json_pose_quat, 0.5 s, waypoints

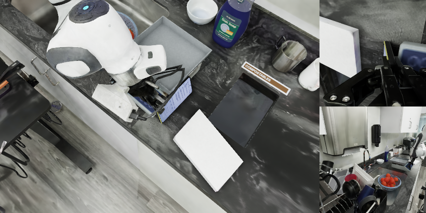R 367 -572 62, 15 -41 -90, 5 91 -41, 12. Camera 135 -717 672, 35 22 -91, 63 -78 6
{"arm": {"position": [0.367, -0.572, 0.062], "rotation": [0.079, 0.010, 0.975, -0.209], "gripper": 0.012}}

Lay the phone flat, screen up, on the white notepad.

{"arm": {"position": [0.352, -0.636, 0.105], "rotation": [0.074, -0.004, 0.942, -0.328], "gripper": 0.000}}
